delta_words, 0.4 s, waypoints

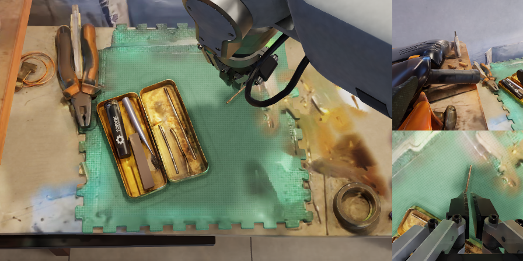R 88 652 320, 7 99 9, 82 -1 -57, 8. L -225 485 117, 9 27 96, 99 2 -10, 100. Camera 705, 6 93 36, 100 -6 0

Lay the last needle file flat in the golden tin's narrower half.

R right 3 down 4 away 4 cw 10 tipleft 1 close 1
